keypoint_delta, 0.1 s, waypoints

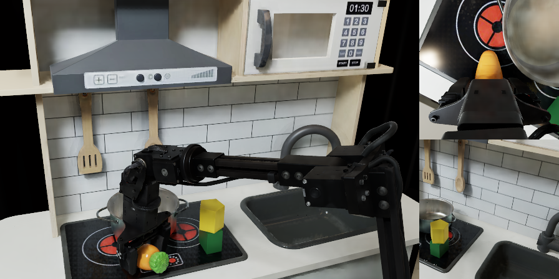R -83 398 524, -8 100 6, 61 0 79, 49. Camera 425, 1 37 93, 100 -4 0

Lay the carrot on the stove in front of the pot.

R499500500499501496505500504
